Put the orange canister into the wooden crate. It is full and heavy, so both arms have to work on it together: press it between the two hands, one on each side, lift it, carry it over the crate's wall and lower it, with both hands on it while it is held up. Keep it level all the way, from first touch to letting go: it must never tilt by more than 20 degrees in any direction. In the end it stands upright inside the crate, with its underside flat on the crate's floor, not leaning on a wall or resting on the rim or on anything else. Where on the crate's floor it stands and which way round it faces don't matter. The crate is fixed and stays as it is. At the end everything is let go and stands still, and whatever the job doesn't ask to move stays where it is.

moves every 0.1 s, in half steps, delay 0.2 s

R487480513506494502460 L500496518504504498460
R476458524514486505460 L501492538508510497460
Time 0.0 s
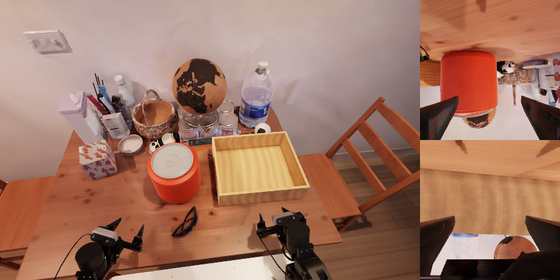C550 R554698326484549586402505478087 L427690316523539589404497527087

R449430554525474510460 L502482566519520494460
R431416577531468513460 L505470587527526492460
R416416593537464515460 L502460596531530493460
R411422599539464517476 L500454598533530493477
R407434601537464519500 L498452598533530491500
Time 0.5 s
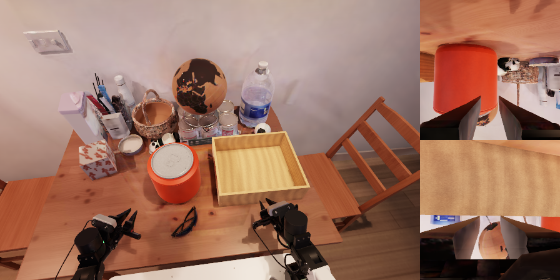C550 R542688339464537586408503461005 L425690332536532588407502537004

R405442602534462521500 L496456596531528491500
R403452600530462523500 L498462592525528490500
R404460596528462522500 L500466590521528490500
R402468592522464522500 L504474591517528489500
R402478588518464520500 L509478589513528489500
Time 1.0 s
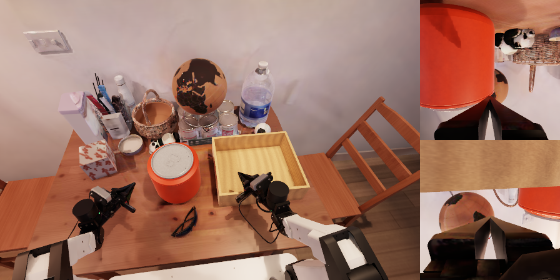C550 R517679366434509574426501433000 L423681358557509582418500557000

R402484586509462513500 L517482588507528493500
R401492584503462508500 L525484586500528496500
R407500575498466504500 L530492577496526498500
R414512565494468499500 L532500569494524498500
R434510549494474499500 L530506553494518499500
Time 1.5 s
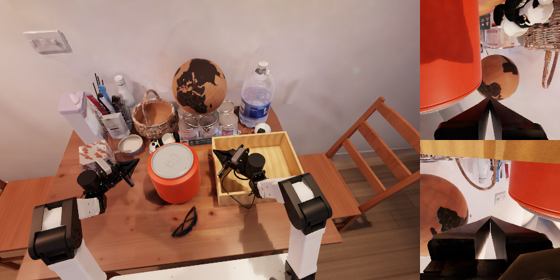C550 R494674387415497552448502415000 L427675380573501569431499573000

R449514534492480499500 L525508538494514499500
R472516518492490499500 L514510519494508499500
R489516507494496499500 L508514505494504499500
R498514502 L504512500
R500514502 L504512500
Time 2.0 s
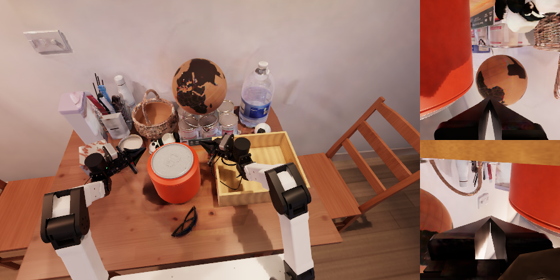C550 R485674393410498543457501410000 L430675387577502564436501577000

R500512502 L504510500
R500512502 L504510500
R500508502 L504508500
R500506502 L502506500
R500504502
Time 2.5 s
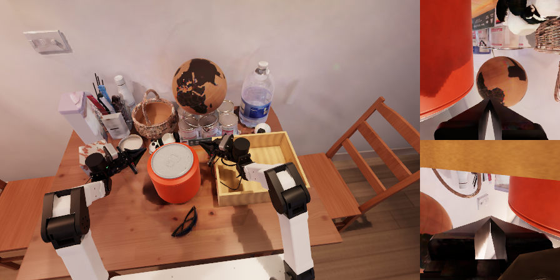C550 R485675393409499542458500409000 L431676387577503563437501577000

hold
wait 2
R485514491 L516514495
R467528481 L535526493
R458528478 L543526494
R459518485 L538518497
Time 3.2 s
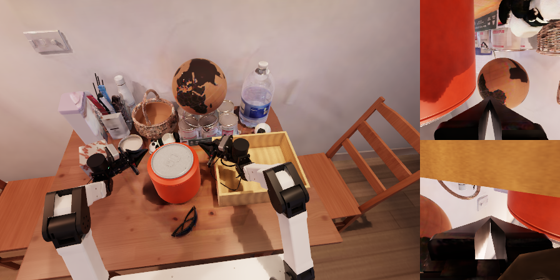C550 R482678392409499542458500409000 L434678386579503562438502579000

R461504483502500500500 L541508491502504500500
R458498476502496500500 L549504486502510500500
R455494468502490500500 L554502478500516500500
R447494457502484500500 L571502468500524498500
R432494444502480500500 L588502459500530498500
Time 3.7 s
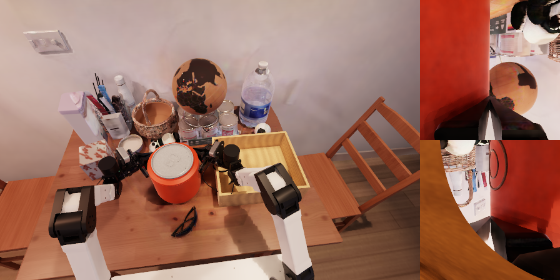C550 R476680389410500543457499410000 L440680385578503562438501578000

R419492431502476500500 L606502451500538500500
R421474433506478504500 L604490453502538500500
R423458435509478509500 L602480454506536499500
R421438435513478511500 L602468454508536499500
R423420435517478515500 L602454454512536499500
R423404433519478518500 L602444454514538497500
R423390433520478520500 L602434454516538497500
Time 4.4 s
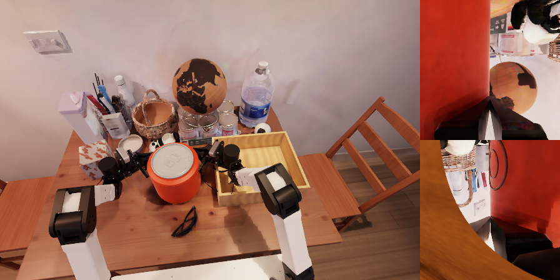C550 R476680389410500543457499410000 L440680385578503562438501578000

R423382433518478520500 L602422452516538497500
R423372431520478520500 L602412452516538497500
R423364433520478520500 L602404454518538498500
R423364433520478520500 L602402454518538498500
R423378433518478520500 L602416452516538497500
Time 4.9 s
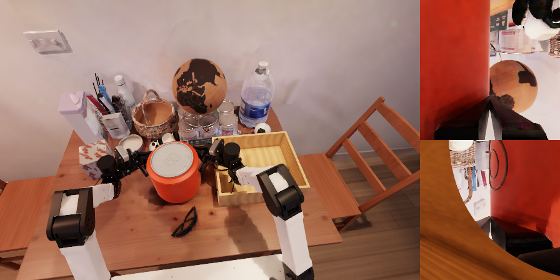C550 R476676389410500543457499410000 L441676385578503562438502578000

R423392431518476520500 L602432452516536497500
R423402431518476520500 L600442452516536497500
R423404431518478520500 L600444452516538497500
R423404431518478520500 L602444452516538497500
R423404431518476520500 L602442452516538497500
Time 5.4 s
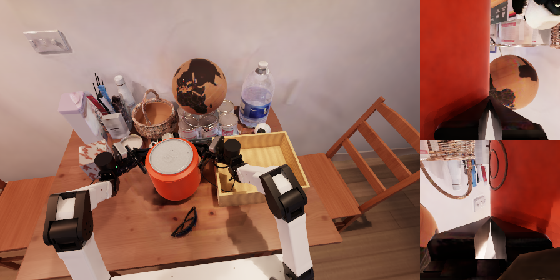C550 R476673389410500543457499410000 L441672385578503562438502578000

R423404431518478520500 L600442452516538497500
R423404431518478520500 L602444452516538497500
R427386434518478520500 L600424452516536497500
R431368434518478520500 L600404454516536497500
R443338435518478520500 L610370453518536498500
R453318436520478520500 L622344452520536498500
R477316438521478518500 L645336450520536496500
R495328439517478515500 L663342447520536496500
R513354443515478513500 L681362447517536493500
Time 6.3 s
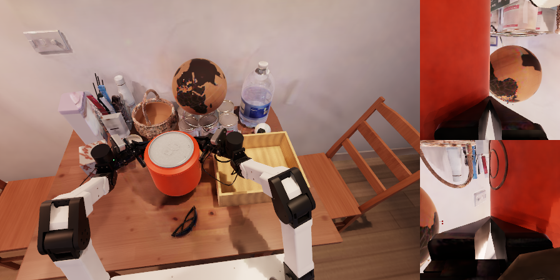C550 R482655390410499543457500410000 L446654386579502562438501579000

R522374448515478511500 L691374446519536494500
R530396450515478509500 L699390442519536492500
R532412453513478509500 L704400441519536490500
R534428455513478507500 L708410439519536488500
R534442457512478505500 L708416435519536486500
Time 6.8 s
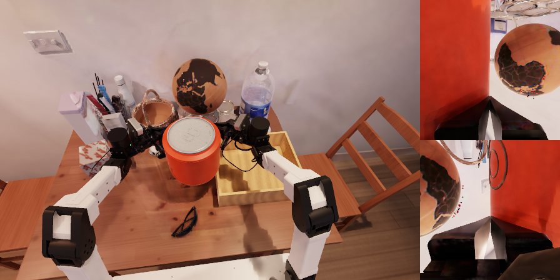C550 R503644392410498544456500410000 L467643389579502561439500579000

R534446459512478505500 L708416431519536486500
R529446460512476505500 L707410427521536484500
R527448462512476503500 L705406423522536482500
R527450466512474503500 L705404419522536480500
R521466470512474501500 L702416415522534480500
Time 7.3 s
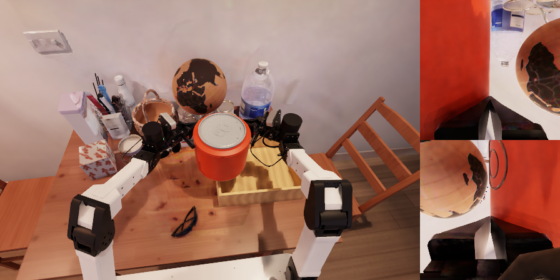C550 R530644395412499547453499412000 L494644393581503558441501581000

R514482471510472501500 L698426410520534478500
R498514474508472501500 L682450409520534478500
R482536474508472501500 L668466406522532476500
R454550472508472499500 L641476403522534476500
R434554472508472499500 L623476402524532474500
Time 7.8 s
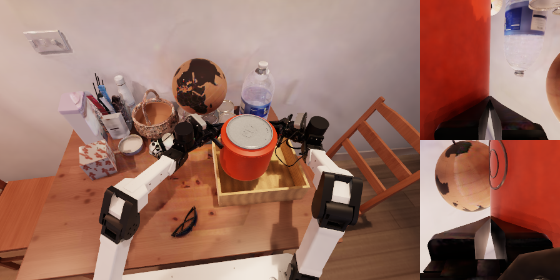C550 R552654398413498548452499413000 L517653396582503557443501582000

R418540471510470499500 L607460401526532474500
R414530471510470501500 L605446398526532472500
R414512469510470501500 L603428398526532472500
R414500469508470499500 L603416398526532472500
R414490469508470499500 L605404396526532472500
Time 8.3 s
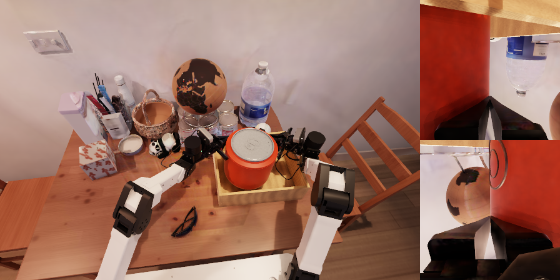C550 R555673398413498549451499413000 L519672396582504557443501582000

R414490469508470501500 L605402398524532472500
R416492469506470501500 L603414402522530476500
R418490469504472500500 L600424406518530479500
R426490472504474498500 L591446415513526485500
R434492476502478498500 L584472427509524491500
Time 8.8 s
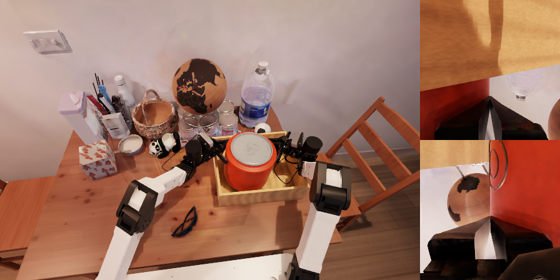C550 R555678398413499549451498413000 L519677396582504557443501582000

R434490476502476500500 L584466427509524491500
R434488476502476500500 L586460427509524491500
R432488476504476500500 L586458427509524489500
R432490476502476500500 L586458427509524489500
R432488476502476500500 L584458427509524489500
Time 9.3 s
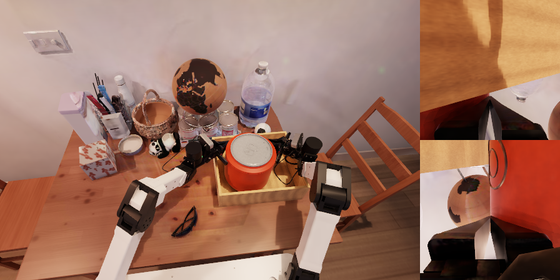C550 R555678398413499549451499413000 L519678396582504557443500582000

R432488476504476500500 L584458427509524489500
R432488476504476500500 L586456427509524489500
R432488476504476500500 L587456425509524489500
R432488476504476498500 L585458425509524491500
R432488476504476498500 L584458427509524491500
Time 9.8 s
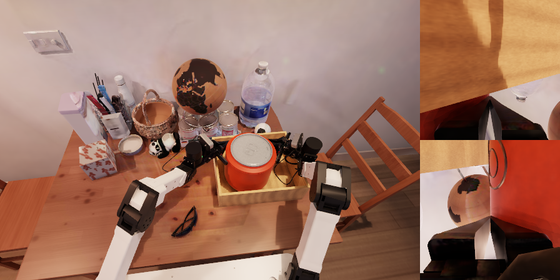C550 R555678398413498549451498413000 L519678396582504557443501582000

R455496482502484498500 L560484449504516494500
R479504488500492498500 L534510473500508500500
R500500496502496498500 L509508489500504500500
R522498502502502500500 L486506505500498500500
R538486505 L467492505
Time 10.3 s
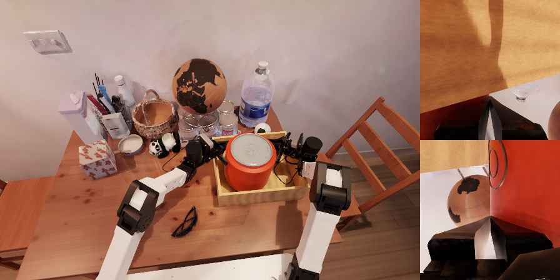C550 R555678398413499549451499413000 L519678396582503557443501582000

R553472512 L451478508
R557446515500500500540 L437438513502500500540
R559428515496498500540 L435414513502500500540
R551426510496498502540 L445418507500500500540
R542436507498500502540 L455432506500500500540
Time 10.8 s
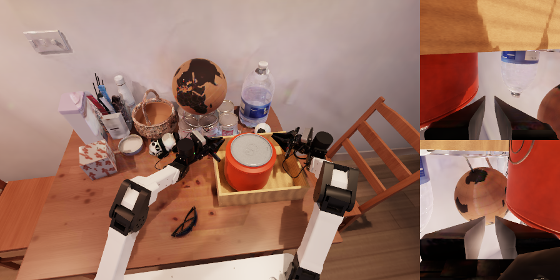C550 R568666402413498549451501413038 L507667398582504557443500582039

R520468504496500502540 L478466502498500500540
R508490501496500502527 L490486501498500500526
R500502498498500500510 L498498500500500500510
L498496500
L498492500
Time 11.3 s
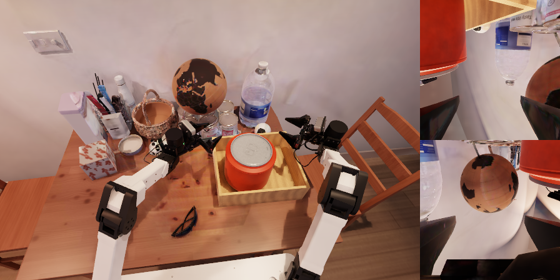C550 R572660402413498549451499413087 L503662399582505557443501582087

L498492500
L498494500
L498494500
hold
hold
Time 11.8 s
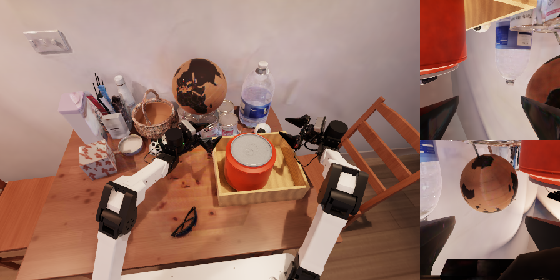C550 R572660402413499549451500413087 L503661399582504557443500582087

hold
hold
hold
hold
hold
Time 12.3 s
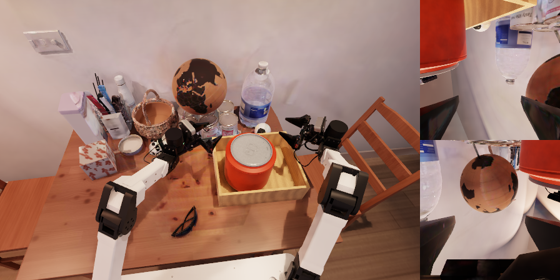C550 R572660402413499549451500413087 L503661399582504557443500582087

hold
hold
hold
hold
hold
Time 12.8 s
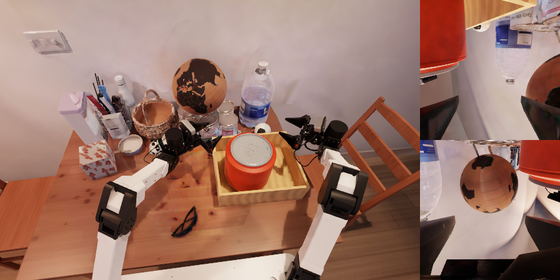C550 R572660402413499549451500413087 L503661399582504557443500582087

hold
hold
hold
hold
hold
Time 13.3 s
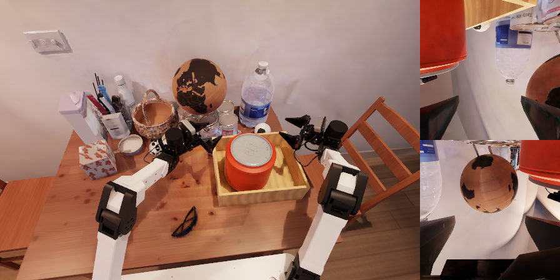C550 R572660402413499549451500413087 L503661399582504557443500582087

done
